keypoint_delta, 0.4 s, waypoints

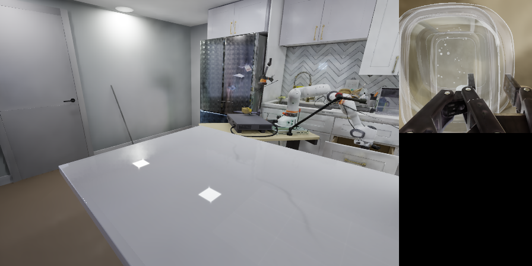R 1522 807 1627, 1 100 9, 16 8 -98, 40. Camera 404, 0 31 95, 100 0 0

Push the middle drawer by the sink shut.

R495342494499500495497499504
